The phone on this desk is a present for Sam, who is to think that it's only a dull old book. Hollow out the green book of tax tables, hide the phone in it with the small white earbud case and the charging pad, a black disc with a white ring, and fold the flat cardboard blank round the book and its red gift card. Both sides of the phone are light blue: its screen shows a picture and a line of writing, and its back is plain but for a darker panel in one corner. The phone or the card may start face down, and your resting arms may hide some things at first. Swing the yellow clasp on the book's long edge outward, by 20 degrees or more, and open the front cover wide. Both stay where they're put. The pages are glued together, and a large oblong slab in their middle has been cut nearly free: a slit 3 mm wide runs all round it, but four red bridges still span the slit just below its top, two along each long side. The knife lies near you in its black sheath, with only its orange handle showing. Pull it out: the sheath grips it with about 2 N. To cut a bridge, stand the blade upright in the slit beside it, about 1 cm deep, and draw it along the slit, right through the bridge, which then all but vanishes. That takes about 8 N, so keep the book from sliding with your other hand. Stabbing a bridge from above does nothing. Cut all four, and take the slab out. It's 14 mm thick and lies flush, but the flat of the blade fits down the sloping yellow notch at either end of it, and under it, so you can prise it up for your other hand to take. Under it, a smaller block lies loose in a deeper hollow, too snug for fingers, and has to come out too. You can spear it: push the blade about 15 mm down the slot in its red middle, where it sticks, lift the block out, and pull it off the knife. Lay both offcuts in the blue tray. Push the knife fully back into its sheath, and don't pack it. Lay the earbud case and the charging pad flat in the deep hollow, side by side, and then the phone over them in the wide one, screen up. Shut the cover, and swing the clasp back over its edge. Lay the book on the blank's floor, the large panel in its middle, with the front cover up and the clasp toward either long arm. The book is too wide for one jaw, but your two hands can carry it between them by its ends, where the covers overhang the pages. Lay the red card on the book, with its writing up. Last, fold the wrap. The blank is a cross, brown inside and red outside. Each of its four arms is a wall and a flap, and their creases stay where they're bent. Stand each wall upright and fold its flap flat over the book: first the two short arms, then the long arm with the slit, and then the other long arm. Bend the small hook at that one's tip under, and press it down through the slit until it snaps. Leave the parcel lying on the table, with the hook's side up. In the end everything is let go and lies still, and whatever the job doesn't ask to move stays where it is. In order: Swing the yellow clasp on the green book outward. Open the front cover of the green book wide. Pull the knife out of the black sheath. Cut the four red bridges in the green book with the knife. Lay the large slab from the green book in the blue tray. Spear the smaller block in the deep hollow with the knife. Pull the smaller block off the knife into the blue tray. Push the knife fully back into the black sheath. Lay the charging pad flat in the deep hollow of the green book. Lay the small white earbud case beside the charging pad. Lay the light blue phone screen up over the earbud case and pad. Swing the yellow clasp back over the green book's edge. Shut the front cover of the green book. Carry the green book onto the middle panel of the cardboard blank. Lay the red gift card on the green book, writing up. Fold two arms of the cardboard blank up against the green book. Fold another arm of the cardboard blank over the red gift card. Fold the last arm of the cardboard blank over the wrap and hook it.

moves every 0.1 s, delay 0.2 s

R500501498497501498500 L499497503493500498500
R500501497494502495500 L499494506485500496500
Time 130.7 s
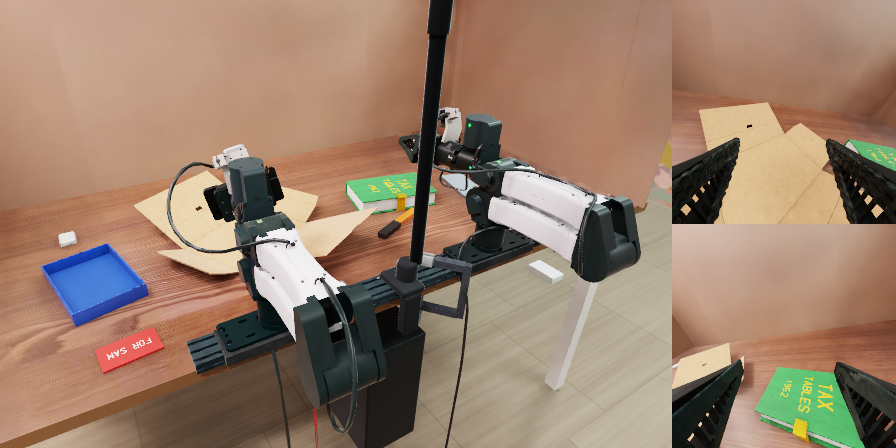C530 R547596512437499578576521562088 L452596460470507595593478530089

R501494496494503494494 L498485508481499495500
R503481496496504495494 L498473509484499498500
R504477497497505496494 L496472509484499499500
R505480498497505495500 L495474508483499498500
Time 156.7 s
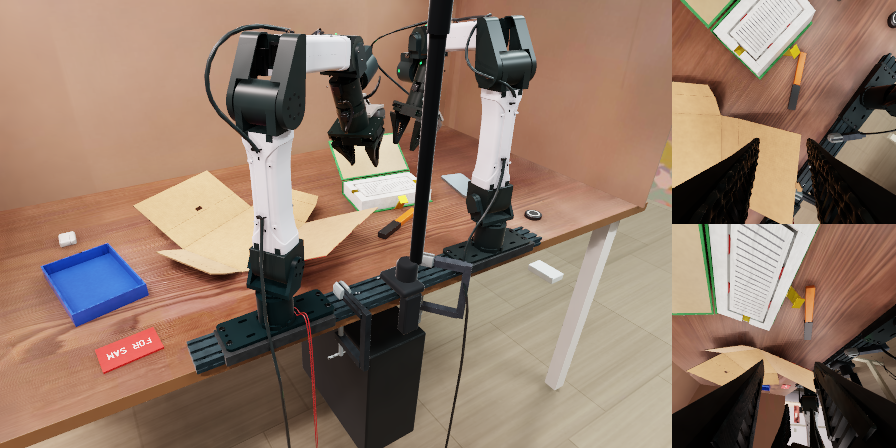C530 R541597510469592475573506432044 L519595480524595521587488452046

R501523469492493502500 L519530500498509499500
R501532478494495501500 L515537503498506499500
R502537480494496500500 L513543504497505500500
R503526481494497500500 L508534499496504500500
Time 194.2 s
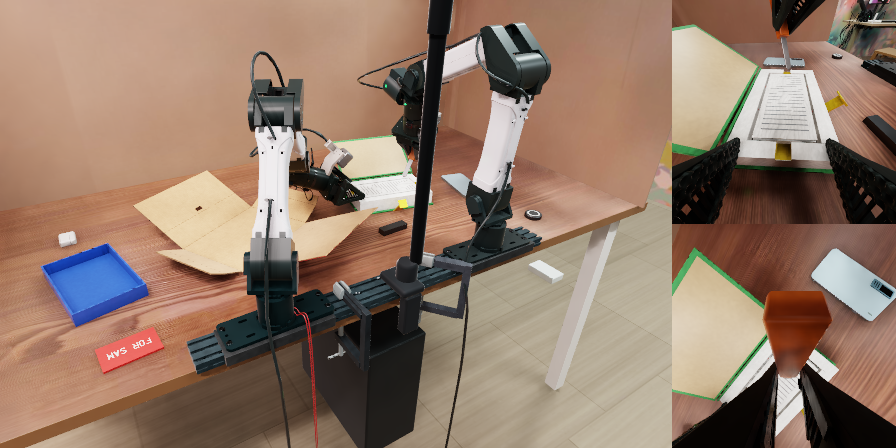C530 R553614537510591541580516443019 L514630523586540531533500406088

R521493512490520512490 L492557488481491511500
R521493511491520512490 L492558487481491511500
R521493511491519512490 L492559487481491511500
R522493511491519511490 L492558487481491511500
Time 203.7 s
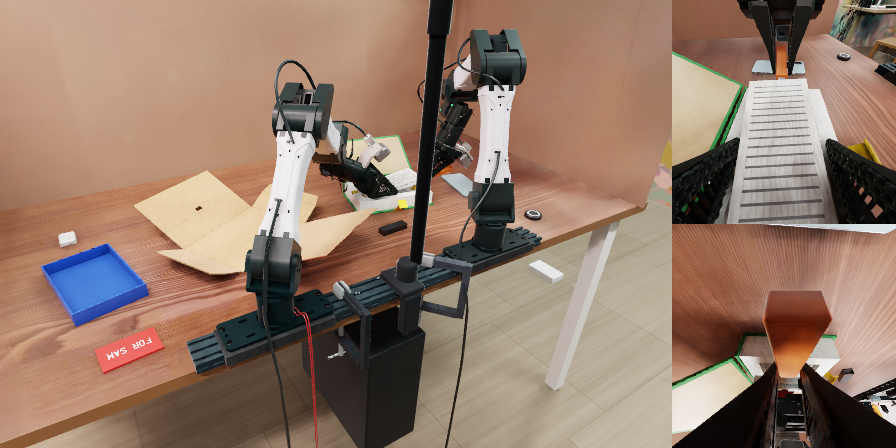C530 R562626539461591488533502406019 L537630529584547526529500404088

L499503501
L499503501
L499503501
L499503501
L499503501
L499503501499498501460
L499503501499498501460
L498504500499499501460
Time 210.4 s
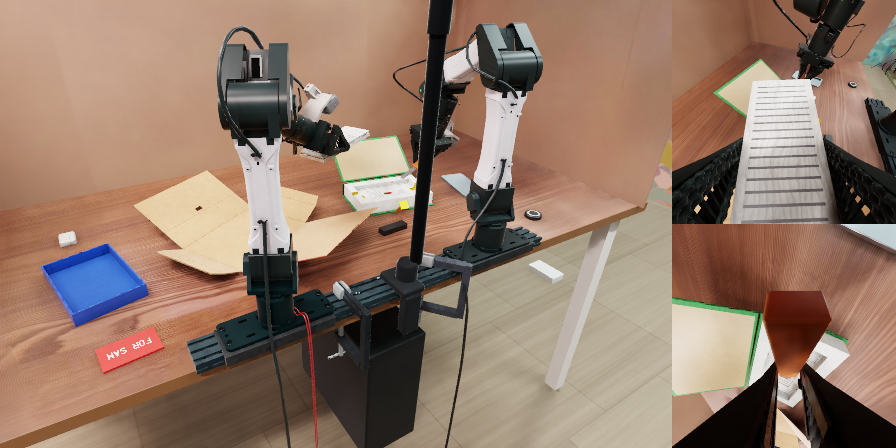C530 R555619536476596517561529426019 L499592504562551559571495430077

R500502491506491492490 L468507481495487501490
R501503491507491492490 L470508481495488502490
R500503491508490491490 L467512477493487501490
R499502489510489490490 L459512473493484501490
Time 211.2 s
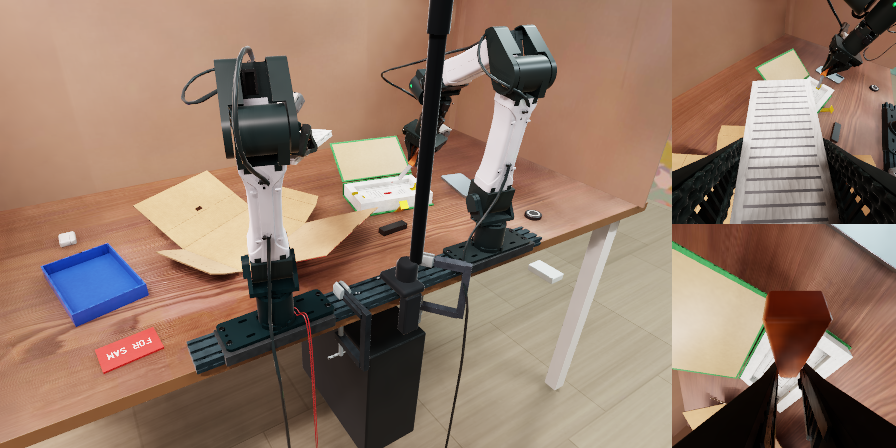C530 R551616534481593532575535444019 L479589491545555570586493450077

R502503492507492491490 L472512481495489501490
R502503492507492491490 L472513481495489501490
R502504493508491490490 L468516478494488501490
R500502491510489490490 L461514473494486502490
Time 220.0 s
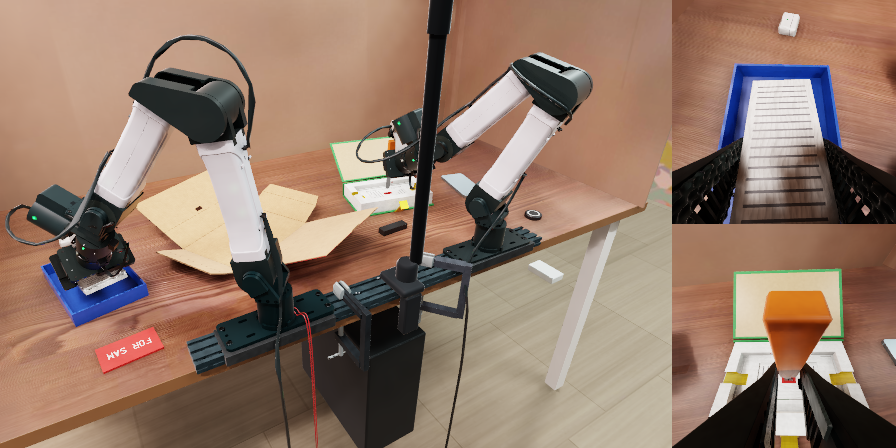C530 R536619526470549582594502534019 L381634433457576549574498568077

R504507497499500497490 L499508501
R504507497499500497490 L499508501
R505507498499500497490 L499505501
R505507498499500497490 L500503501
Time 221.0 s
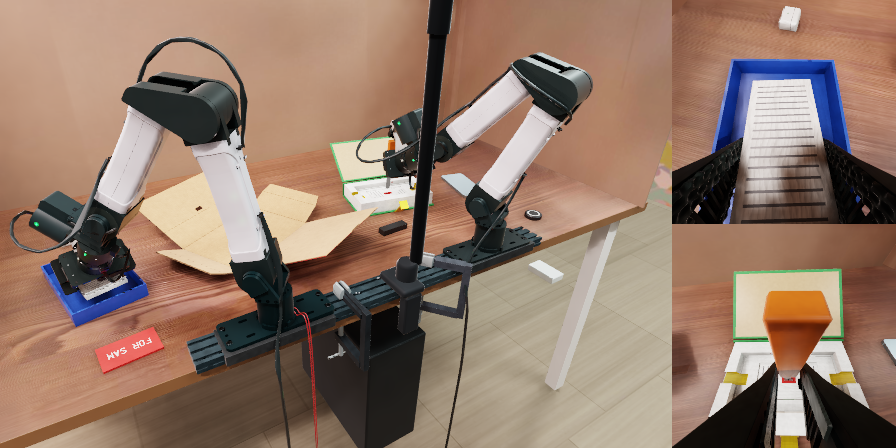C530 R536619526470549582594502534019 L380636433456575549574499568077

R504507498499500497490 L501503500
R504507497499500497490 L502502500
R504507497 L502502500
R504507498499500497490 L502502500
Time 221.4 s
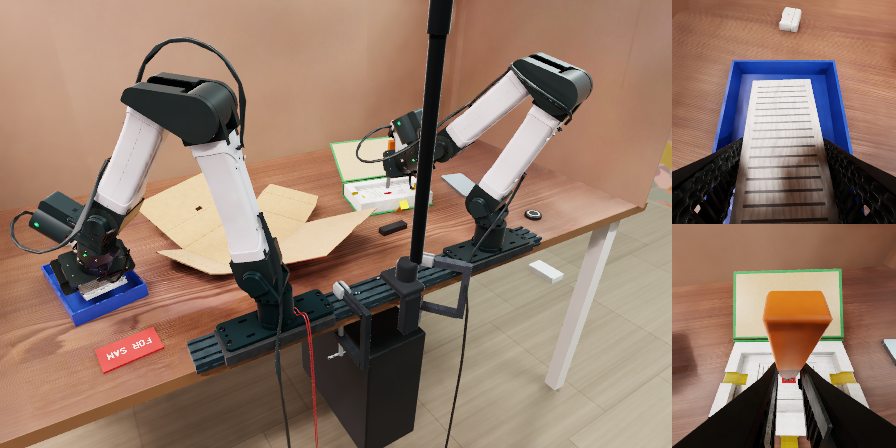C530 R536619526470549582594502534019 L380636433456575549574500568077

R505507498499500497490 L502502500
R505507498499500497490 L502502500
R504507497499500497490 L502502500
R504507497499500497490 L502502500
R504507497 L502502500
R505507498499500497490 L502502500
R505507498499500497490 L501502501
R504507498499500497490 L501502500
R504507497499500497490 L501502500
R504507497499500497490 L501502500
R504507498499500497490 L501502500
R505507498499500497490 L501502500
R505507498499500497490 L501502500
R504507497499500497490 L501502501499500499514
R504507497499500497490 L501502500499500499510
R504507497499500497490 L501501500499500499509
R505507498499500497490 L497495500
R505507498499500497490 L495492501500500503500
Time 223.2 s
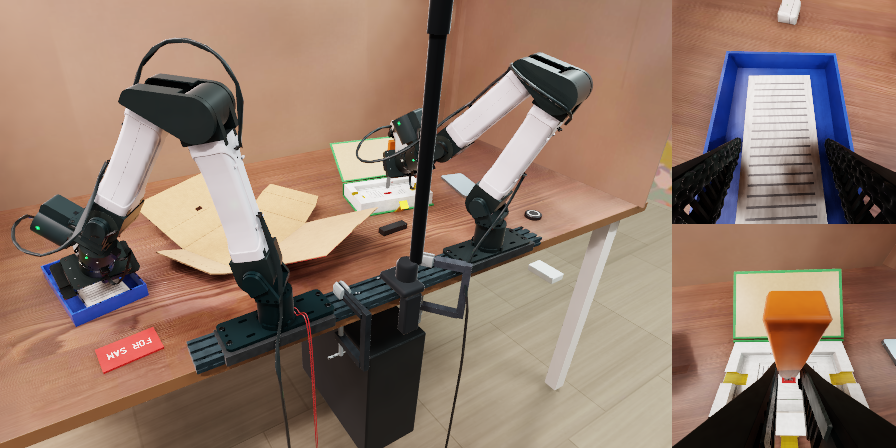C530 R536619526470549582594502534019 L382638433458577548574498568086

R504507497499500497490 L495492501500500503500
R504507497499500497490 L496480499500500503500
R504507497499500497490 L498467497500500504500
R505507498499500497490 L496447496500500506500
R505507498499500497490 L492431496501500508500
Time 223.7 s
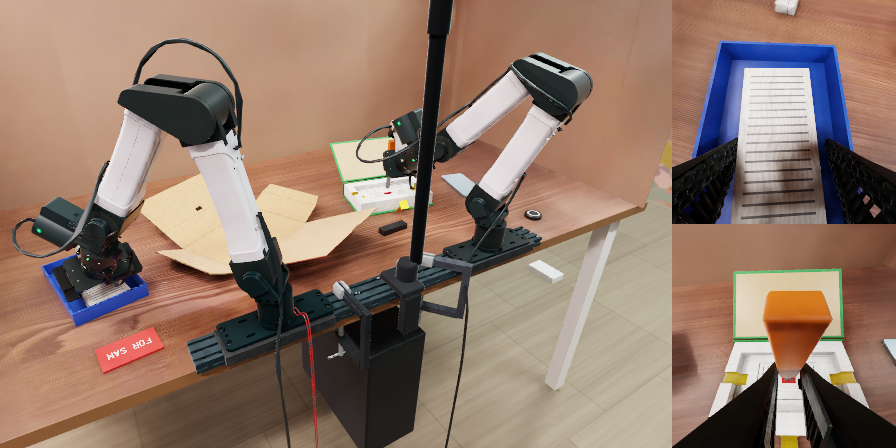C530 R536619526470549582594502534019 L384638432462579548573495568086

R504507498499500497490 L485414497501501512500
R504507497499500497490 L480427499501501514500
R504507497499500497490 L482424498502501515500
R504507498499500497490 L494423500502503511500
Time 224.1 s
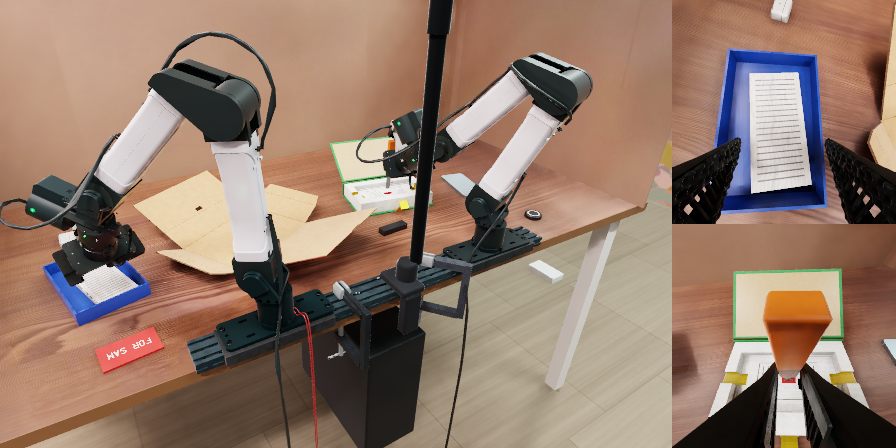C530 R536619526470549582594502534019 L386624430463580547573493568086

R505507498499500497490 L501412503503506511500
R505507498499500497490 L494424505503506515500
R504507497499500497490 L502441512505509515500
R504507497499500497490 L517459518505513510500
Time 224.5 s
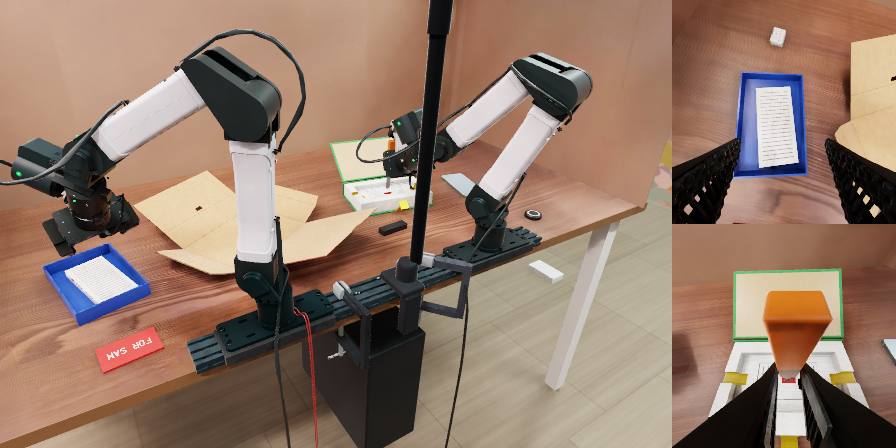C530 R536619526470549582594502534019 L388607430465580549575493566086

R504507497 L517465518505512509500
R505507498499500497490 L520465522506514510500
R505507498500500497490 L528469527506516509500
R504507498499500497490 L534472530506518507500
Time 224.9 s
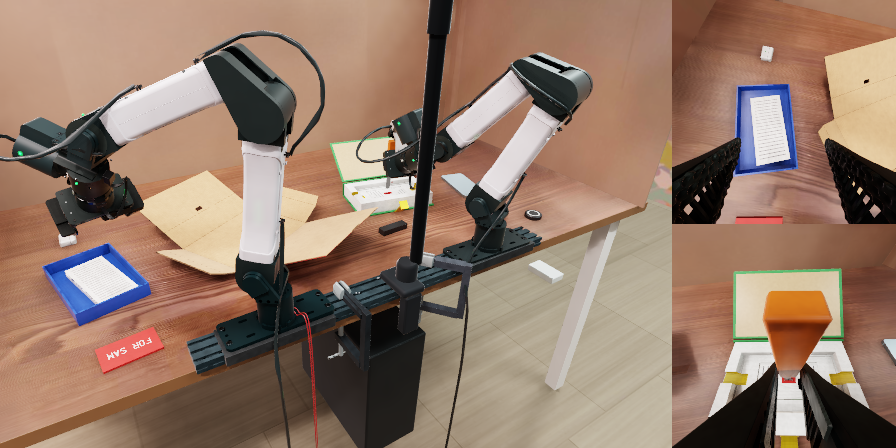C530 R536619526470549582594502534019 L393603433468578554580492560086

R504507497499500497490 L537475531507519507500
R504507497499500497490 L538477531507520507500
R505507498499500497490 L539478530507520506500
R505507498499500497490 L539477530508519506500
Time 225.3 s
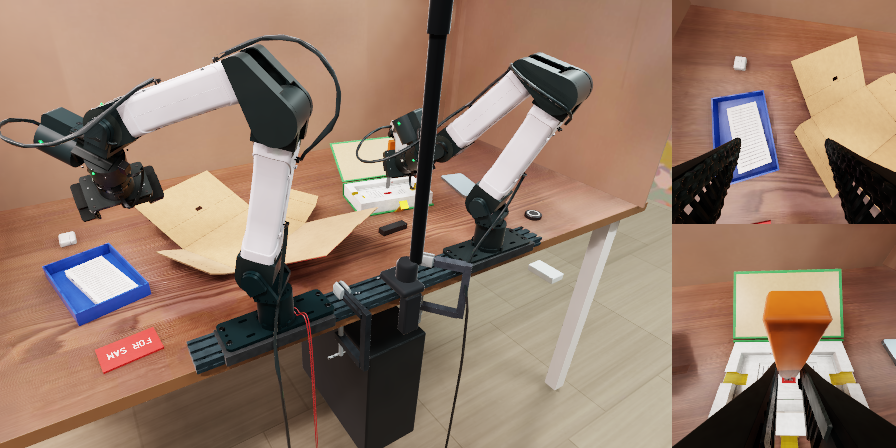C530 R536619526470549582594502534019 L404600441478575562589489545086

R504507498499500497490 L539477530509519506500
R504507497499500497490 L540478529509519505500
R504507497499500497490 L541479529508519505500
R504507498499500497490 L541480529508519505500
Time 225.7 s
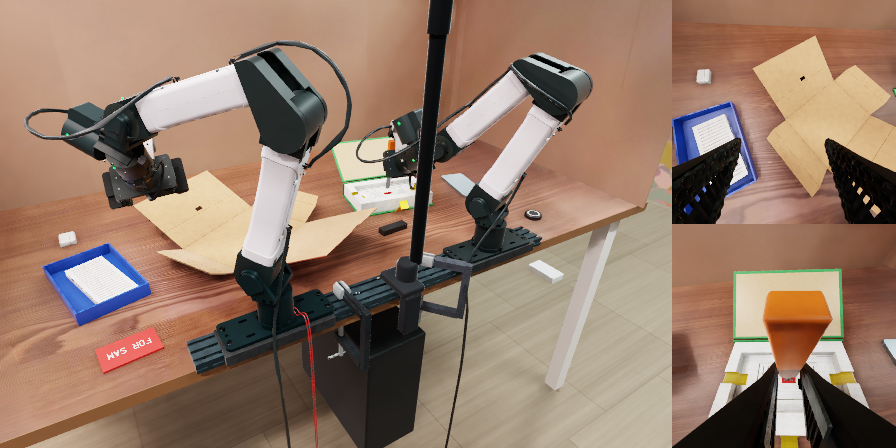C530 R536619526470549582594502534019 L416598450490572569595487527086

R505507498499500497490 L541480527509518505500
R505507498499500497490 L541482526509518504500
R504507497499500497490 L541483527509518503500
R504507497499500497490 L539483527509517503500
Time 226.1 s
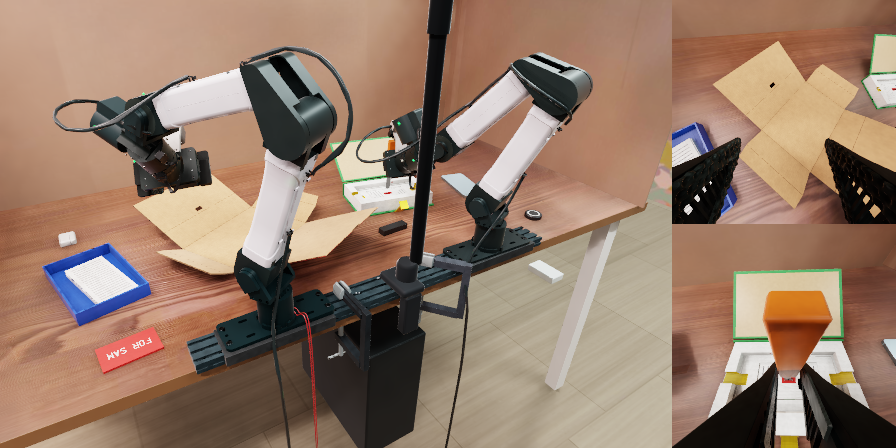C530 R536619526470549582594502534019 L429596458504569572599485509086

R504507497499500497490 L539484527510517503500
R505507498499500497490 L540484527510517503500
R505507498499500497490 L539485526509516502500
R504507498499500497490 L539486526509516501500
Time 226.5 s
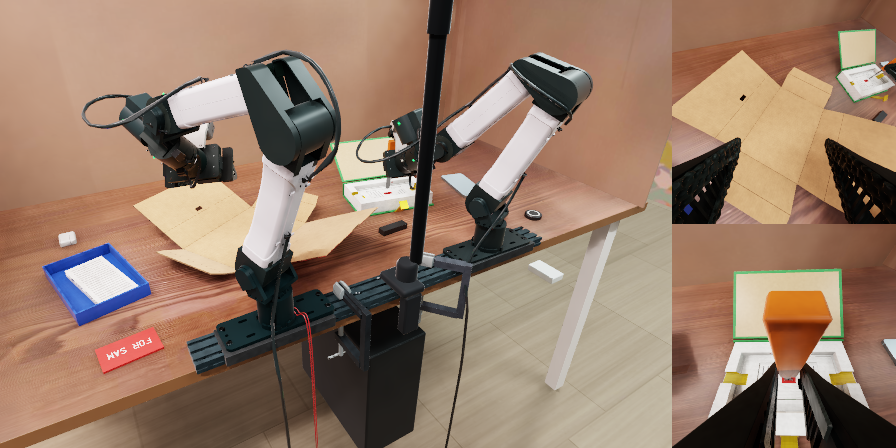C530 R536619526470549582594502534019 L441596467518565574598486489086

R504507497499500497490 L539488526509515500500
R504507497499500497490 L540491526509516499500
R504507498499500497490 L540495525507516498500
R505507498499500497490 L540497525506516498500
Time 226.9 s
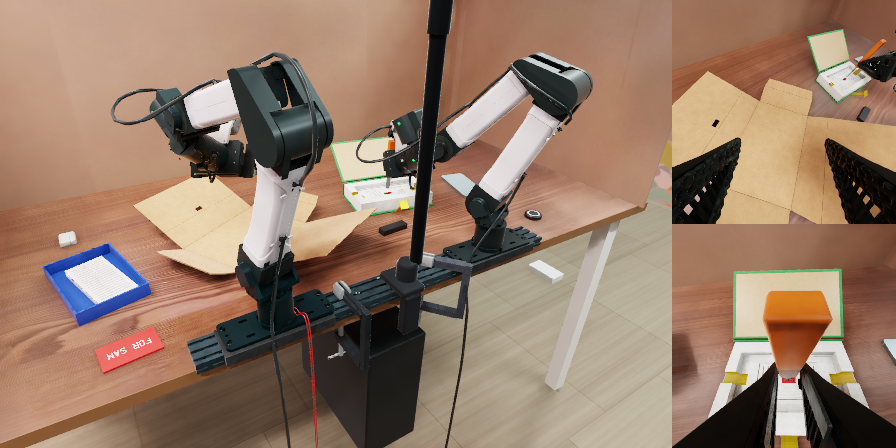C530 R536619526470549582594502534019 L452596476530560574595489470086

R504507498499500497490 L540497526507516498500
R504507497499500497490 L528495517506511498500
R504507497499500497490 L528496516505511497500
R504507498499500497490 L531496520506513498500
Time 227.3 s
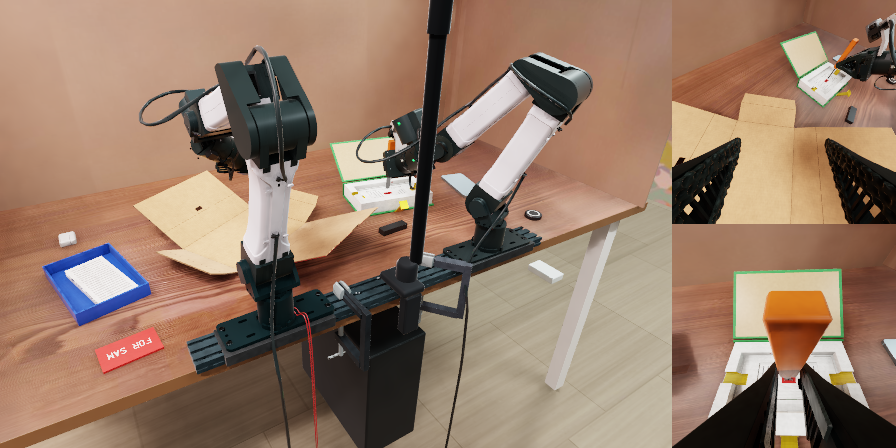C530 R536619526470549582594502534019 L463598484543557570589489455086

R505507498499500497490 L539498525507516498500
R504507498499500497490 L528495517506512499500
R504507497499500497490 L528493518506512498500
R504507497499500497490 L530492523508513499500
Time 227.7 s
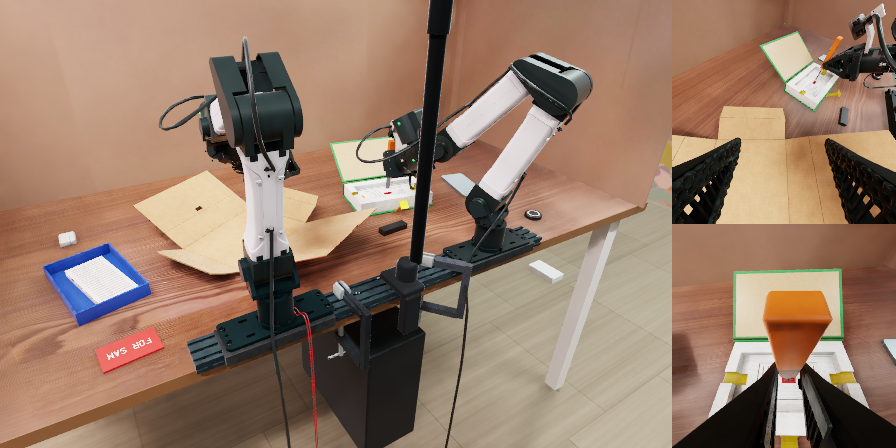C530 R536619526470549582594502534019 L473602489553555565582488444086

R504507498499500497490 L537494528509516499500
R505507498499500497490 L526487522508512499500
R505507498499500497490 L526484524510512499500
R504507497499500497490 L529484529512514499500
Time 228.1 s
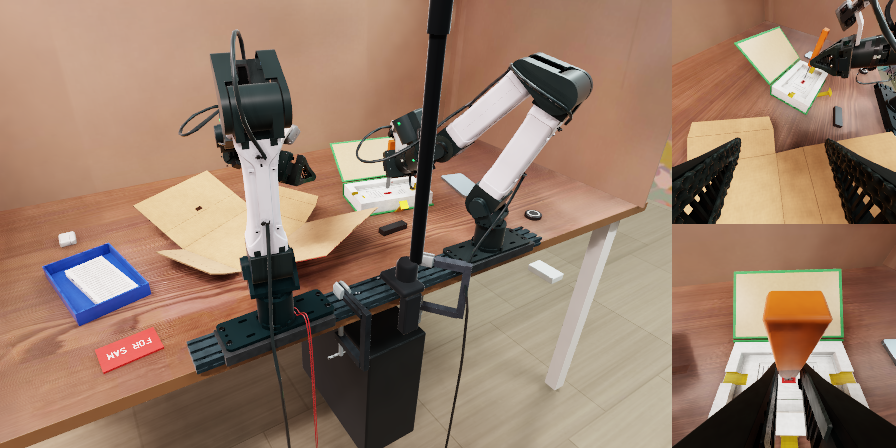C530 R536619526470549582594502534019 L482608495562553558574486434086

R504507497499500497490 L536488532512517499500
R504507497 L527486523510513499500
R505507498499500497490 L527485524511513500500
R505507498499500497490 L530484528513515499500
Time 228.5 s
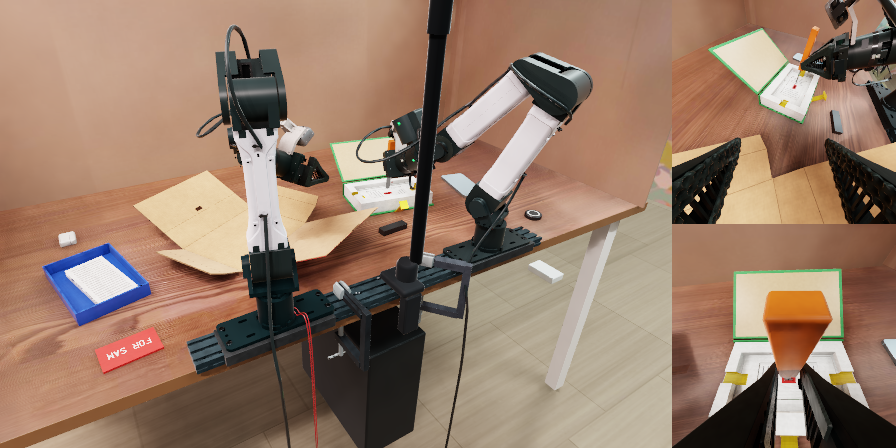C530 R536619526470549582594502534019 L490611501570551551565487425086

R504507498499500497490 L537487533513518499500
R504507497 L529486523511514499500
R504507497499500497490 L529486523512514499500
R504507497499500497490 L532486526512515499500
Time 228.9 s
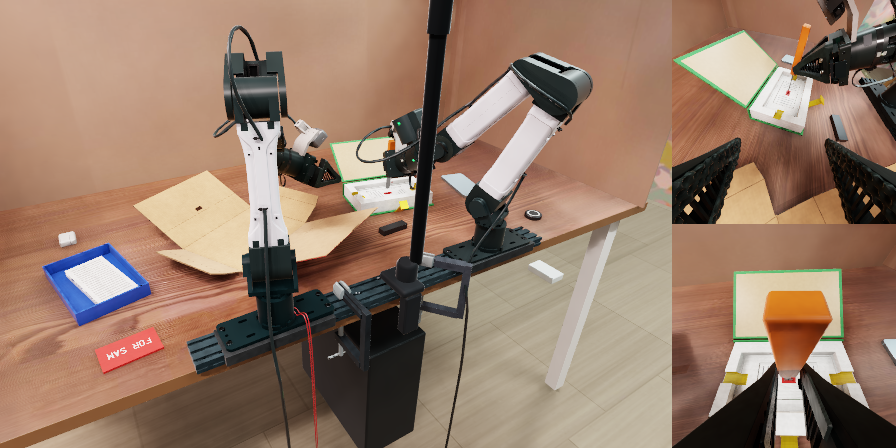C530 R536619526470549582594502534019 L498614508576548543554489416086

R504507498499500497490 L538490531512517498500
R505507498499500497490 L529488522511514498500
R505507498499500497490 L526495518510511498500
R504507497499500497490 L525501518510510498500
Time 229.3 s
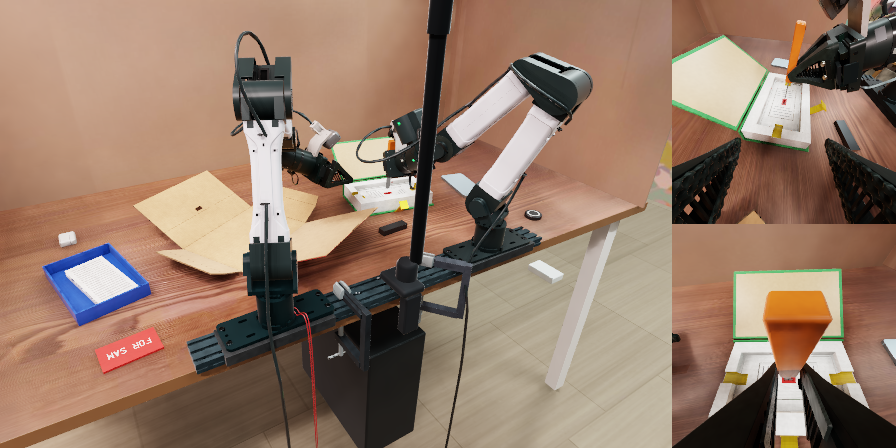C530 R536619526470549582594502534019 L507617515582546534542492410086

R504507497499500497490 L529506519510510498500
R504507498 L527514515508507499500
R505507498499500497490 L524516513508505499500
R505507498499500497490 L521519512506503499500
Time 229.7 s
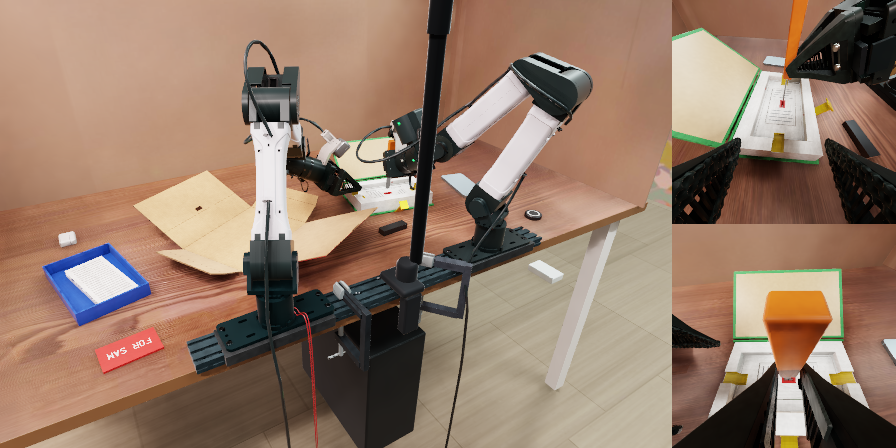C530 R536619526470549582594502534019 L513626519584544530536495407086

R504507497499500497490 L514521506500501501500
R504507497499500497490 L507522500495499503500
R504507497499500497490 L504529496491497505500
R504507498499500497490 L503535494489497506500
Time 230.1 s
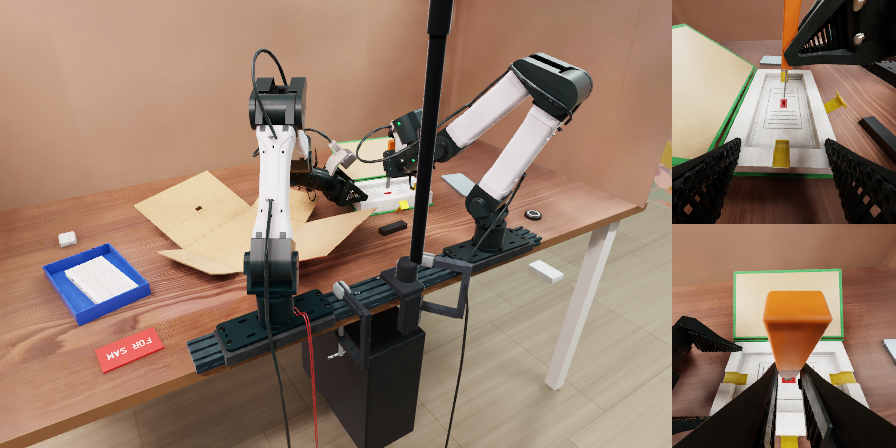C530 R536619526470549582594502534019 L516630521586541530533500406086

R505507498499500497490 L502539492488496506500
R505507498499500497490 L502539492488496506500
R504507497499500497490 L501543491486496507500
R504507497499500497490 L501546490486495508500
R504507498499500497490 L500549489485495508500
R505507498499500497490 L500552488484495509500
R504507498499500497490 L499554487483494509500
R504507497499500497490 L498557486482494510500
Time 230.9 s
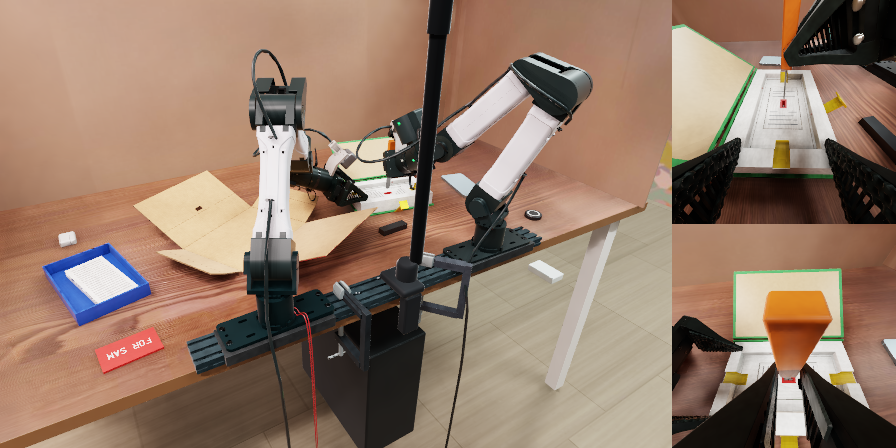C530 R536619526470549582594502534019 L516630521586541530532500405086

R504507497499500497490 L498559486482494510500
R504507498499500497490 L498559486482494510500
R505507498499500497490 L498558486482493510500
R504507498499500497490 L498559486482493510500
R504507497499500497490 L498559485481493510500
R504507497499500497490 L498559485481493511500
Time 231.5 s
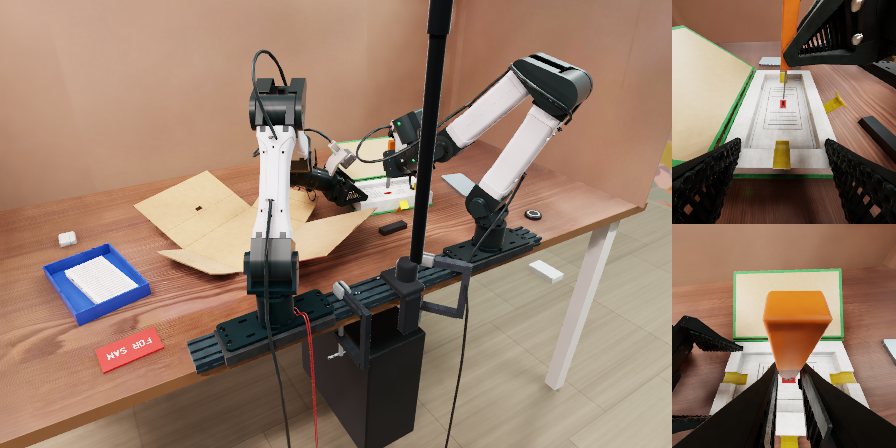C530 R536619526470549582594502534018 L516630521586541529532500405086

R504507498499500497490 L498559485481493511500
R505507498 L498558486482493511500
R505506498499500497490 L498558486482493510500
R504507497 L498559485482493511500
R504506497 L498559485481493511500
R504506498 L498559485481493511500
R504506498 L498558486482493511500
R503506498 L498558486482493510500
R503506497 L498559486482493511500
R503506498 L498559485481493511500
R504506498 L498559485481493510500
R504506498 L498559486482493511500
R503506498 L498558486482493511500
R503506498 L498558485482493510500
R503506498 L498558486482493511500
R503506498 L498559485481493511500
R503506498 L498559486481493511500
R503506498 L498559486482493511500
R503505498 L498558486482493510500
R503504499 L498558486482493510500
R502502499 L498559485481493510500
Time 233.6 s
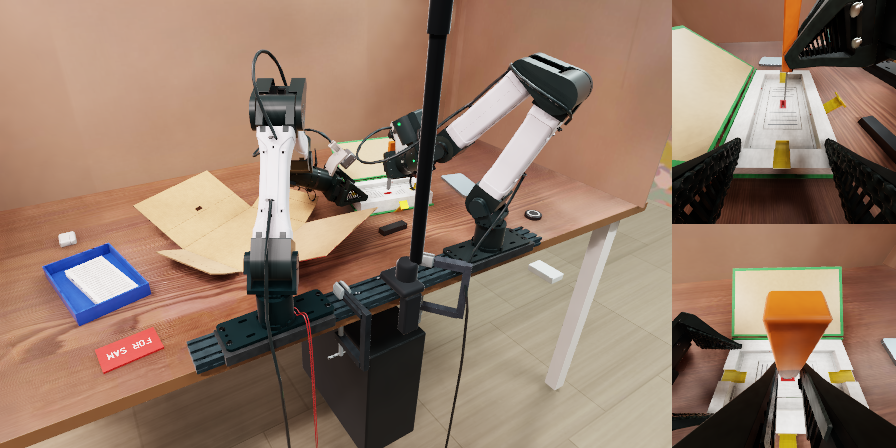C530 R537620525470550581594500534019 L516630521587541529532500405086

R501502499 L498559485481493510500
R501502499 L498559486481493511500
R501504501499500499490 L498559486482493511500
R500507502498500498490 L498558486482493510500
R498509502498500498490 L498558486482493510500
R497508502 L498559485481493510500
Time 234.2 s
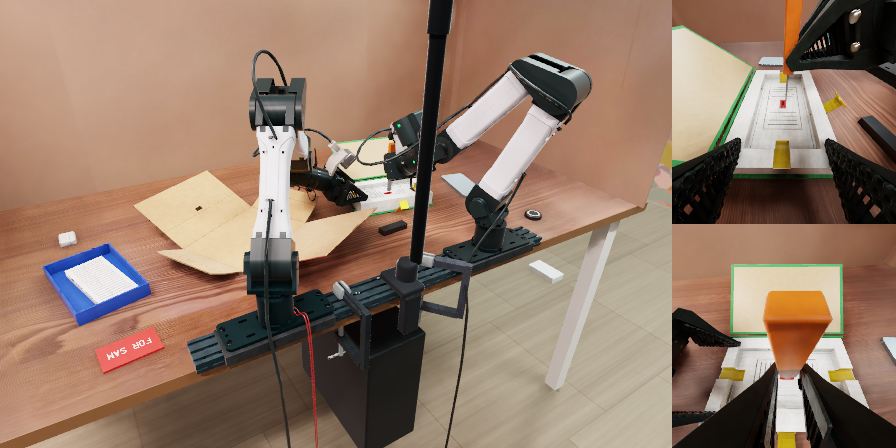C530 R537622525471551581594499535019 L516630521587541529532500405086

R498508502 L498559485481493511500
R500511501 L498559486481493511500
R505518496495499496490 L498558486482493511500
R509523491492499493490 L498558486482493510500
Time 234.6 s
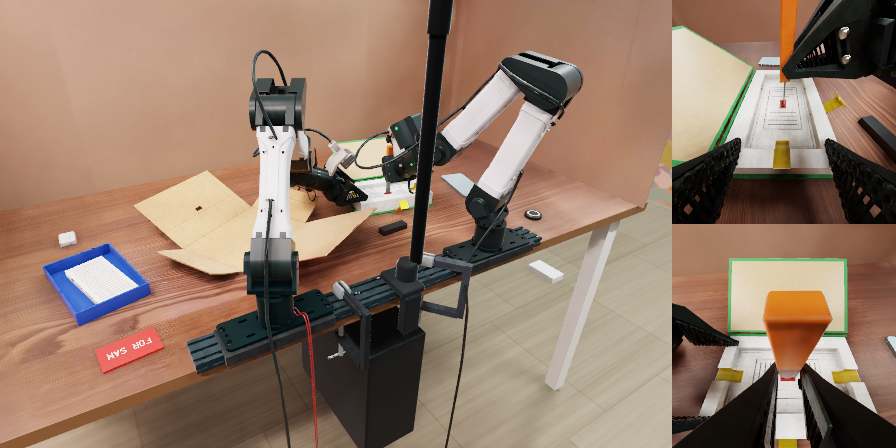C530 R536623526471551581594499535018 L516630521587541529532500405086

R508520492493499494490 L498559486482493510500
R509524490491498493490 L498558485481493510500
R511529487490498491490 L498559485481493511500
R513532486489498490490 L498559486482493511500
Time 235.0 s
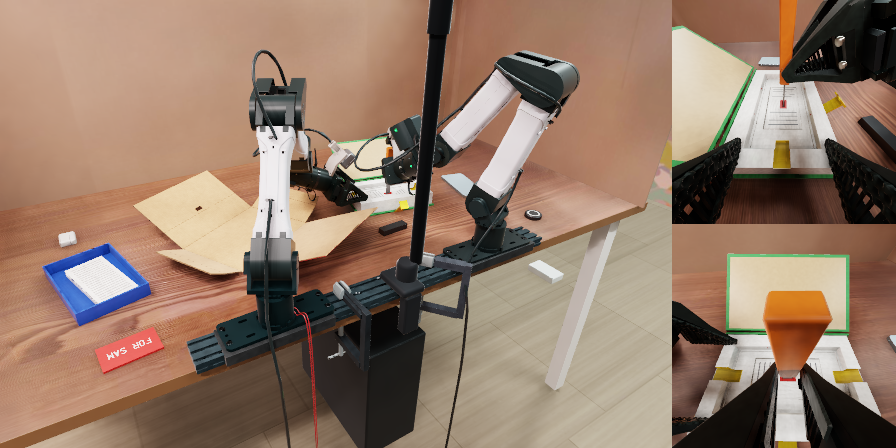C530 R536624526471552581594499535019 L516630521587541529532500405086

R514532486489498490490 L498559486482492511500
R515534484488498489490 L498558486482492511500
R516537483487498489490 L498558486481493511500
R517539482487498488490 L498558487482493511500
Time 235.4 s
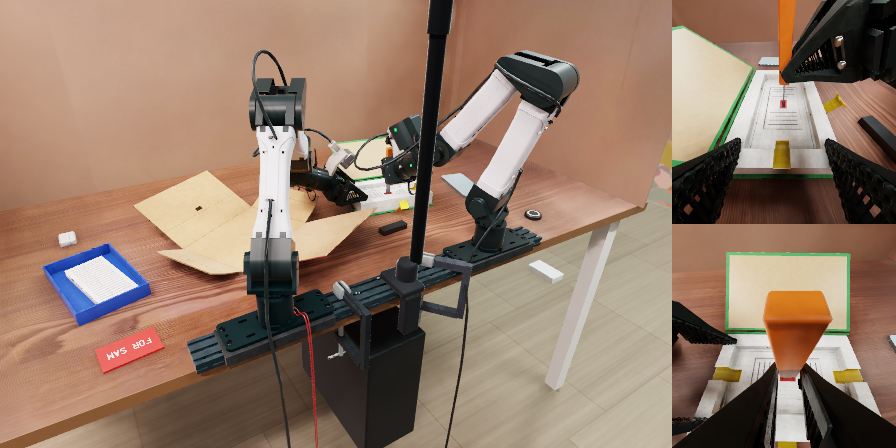C530 R536624526471553580594498535019 L516630521587541529532500405086

R518541480487498488490 L498558486482493511500
R518540480487498488490 L498558486482492511500
R518541480487498488490 L498559485481492511500
R518542480487498488490 L498558486481492511500
R518542480487498489490 L498558487482492511500
R518543480487498489490 L498558486482492511500
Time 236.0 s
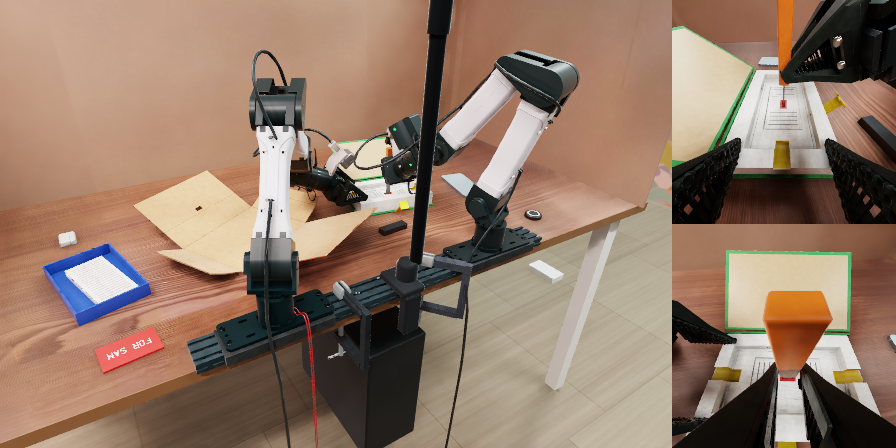C530 R536624526472553580594498535019 L516630521587541529532500405086

R518541480487498489490 L498558486482492511500
R518540480488498489490 L498558486482492511500
R518538480488498490490 L498557487482492511500
R518538480488498490490 L498557487482492511500
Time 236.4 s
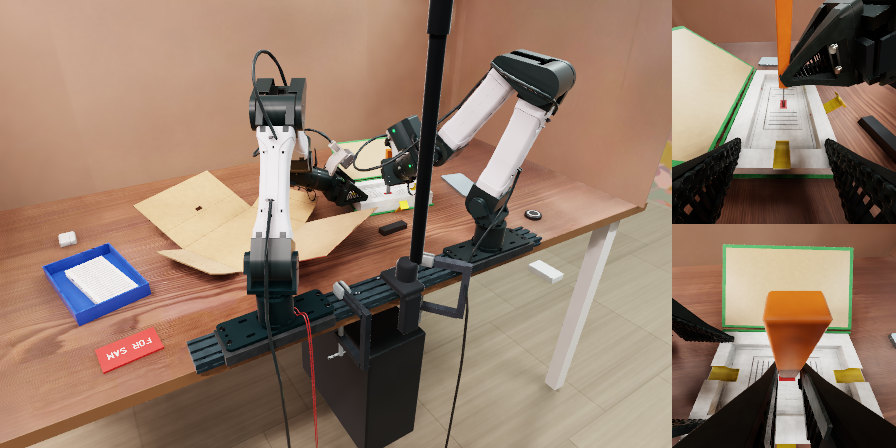C530 R536626527472554579594497535019 L516630521587541529532500405086

R518538479488498490490 L498557487482492511500
R518538479488498490490 L498557487482492511500
R518538480488498490490 L498557487482492511500
R518539480488498490490 L498558487482492511500
R513529485491498492490 L498558486482492511500
R509518490494499495490 L498558486482492511500
R504510494497499497490 L498557487482492511500
R500501499500500500490 L498557487482493511500
R497495501 L498557487482492511500
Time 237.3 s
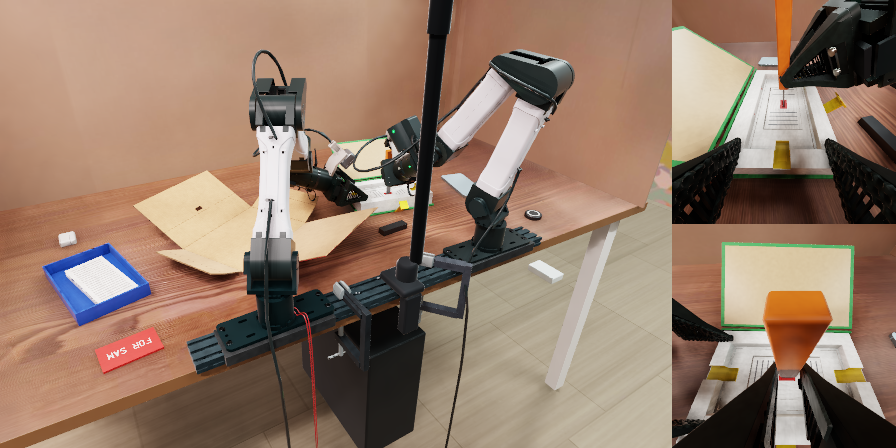C530 R536626527472554579594497535019 L516630521587541529532500405086

R496491503500500501490 L498558486482492511500
R494484505501500502490 L498558486482492511500
R492478507503500504490 L498558487482492511500
R492470507503500505490 L498557487482492511500
R492463507504500505490 L498558487482492511500
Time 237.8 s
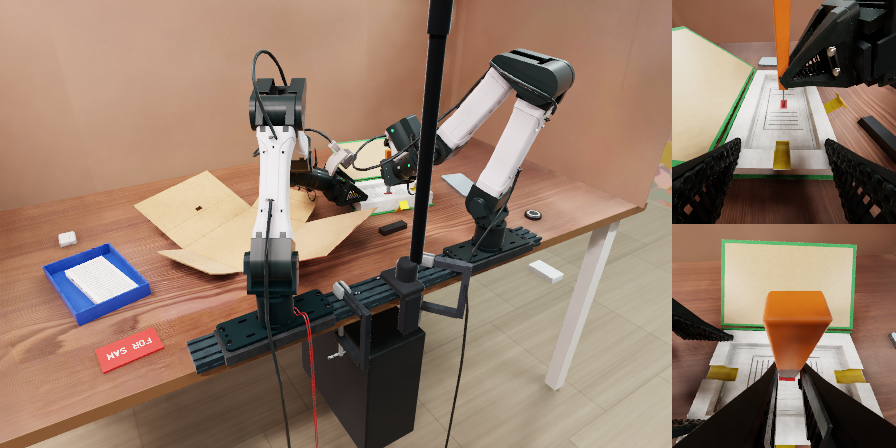C530 R536625526473556578594496535019 L516630521587541529531500405086

R494456504504500504490 L498539491488495507500
R497453502503500504490 L499520496493497504500
R498453502504500504490 L498507497496498503500
R498456503505501505490 L498493498498498502500
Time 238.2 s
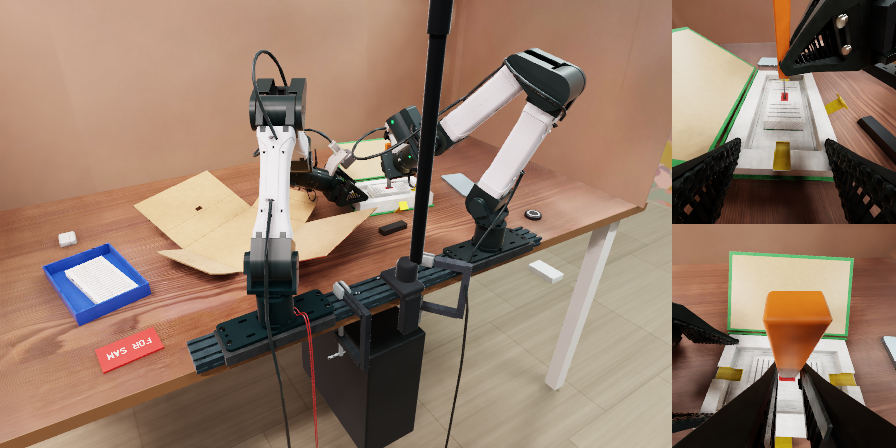C530 R537618525473558577593496536019 L516630521587540529531500405086

R495460505505501506490 L498484499500499501500
R495460505505501506490 L496471500
R495460504505501506490 L495458501
R495460504505501506490 L496448503504499502500
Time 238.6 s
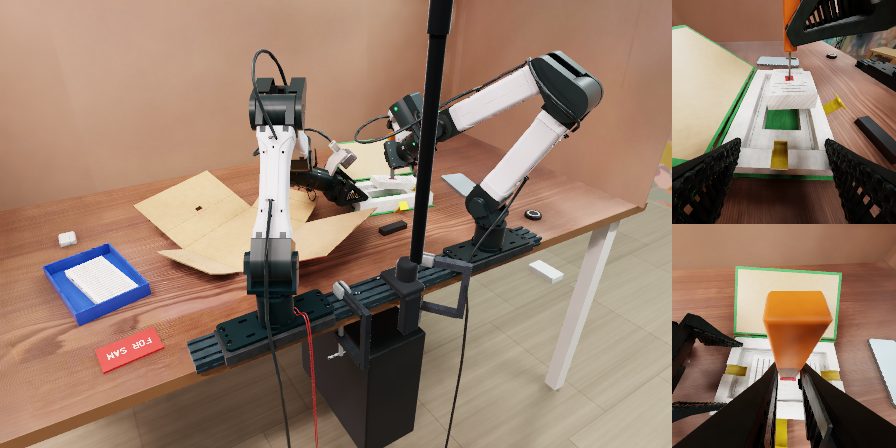C530 R538613524473559577593496536019 L516629519587542527531497405086

R494464505506501507490 L497449509508499502500
R494470505506501506490 L496443515513499501500
R495475505505501505490 L496442515513499501500
R495477505504501505490 L496443513513500501500
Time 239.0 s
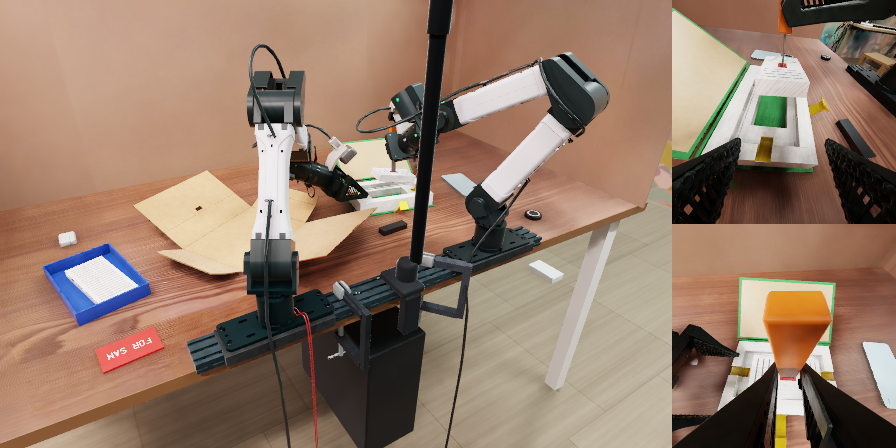C530 R538609524473558577593496536019 L516625516586545524532489406086

R494477505504501505490 L496445514513500500500
R494476505505501505490 L497448514514500500500
R494476505505501506490 L497451512513500500500
R494477505505501505490 L497452511512500500500
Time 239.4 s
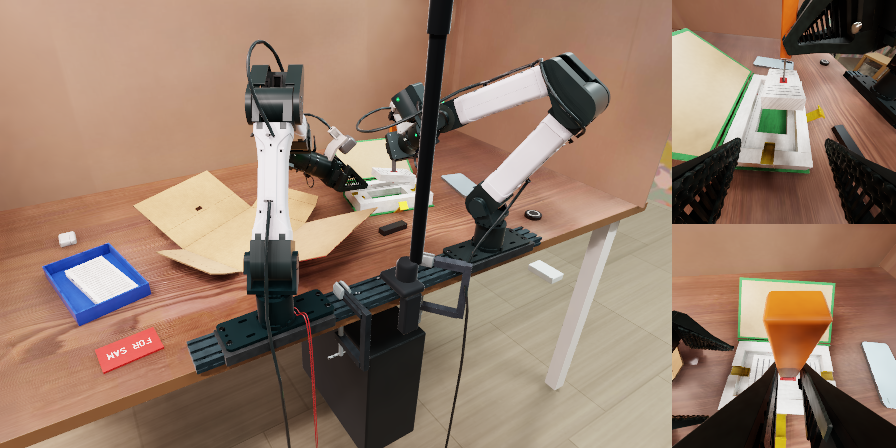C530 R538609524473558577593496536019 L515620517586546524532490406086

R494477505505501505490 L497451511513500500500
R494477505505501505490 L497451511513500500500
R494477505505501505490 L497452511513500500500
R494477505505501505490 L498456511513500500500
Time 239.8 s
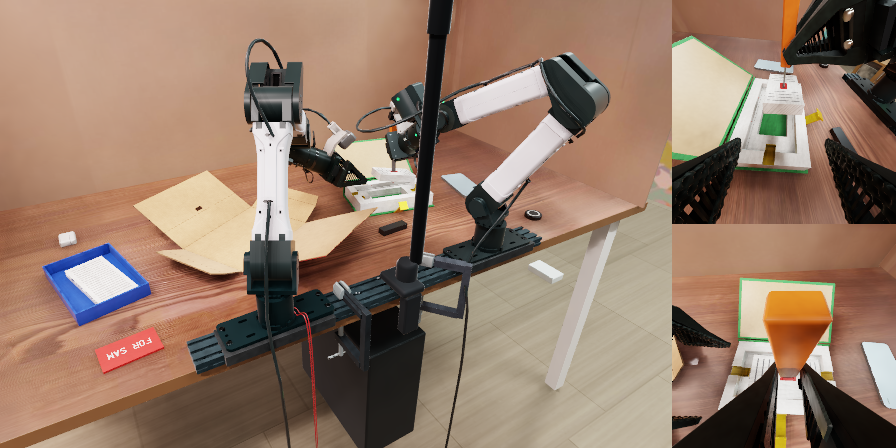C530 R538609524473558577593496536019 L515617517585546524532489406086

R496480504504501505490 L498458511512500500500
R498486503502501504490 L498460510512500500500
R499494501 L498460510512500500500
R499497501 L498461510512500500500
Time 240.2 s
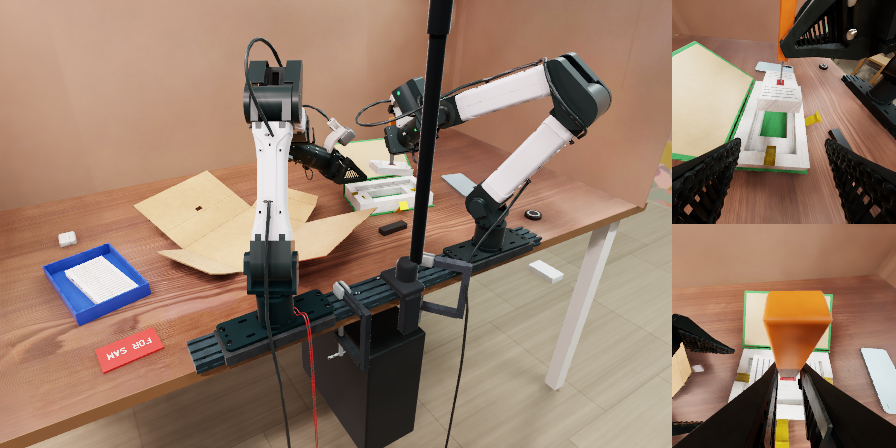C530 R537604525471554579593498535019 L515616517585546524532489406086

L498461510512500500500
L498461510512500500500
L498461510512500500500
L498461510512500500500
L498466508511500500500
L499478505507500500500
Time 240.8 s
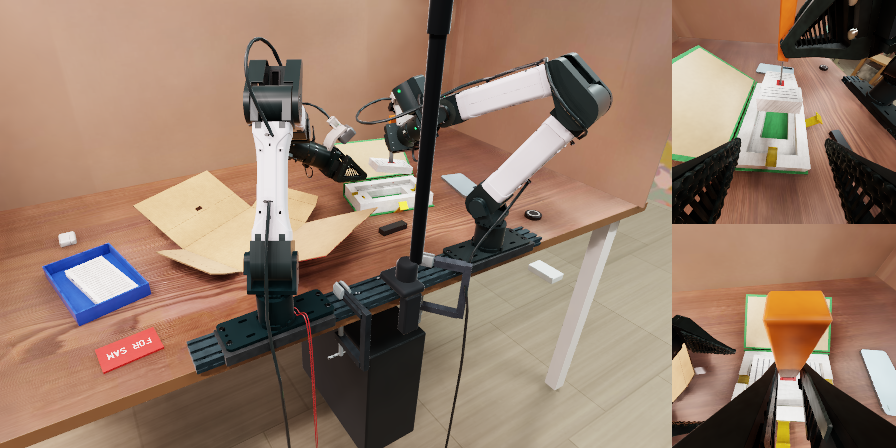C530 R536603525471553579594499535019 L514611518585545526532494406086

L500493502
hold
hold
hold
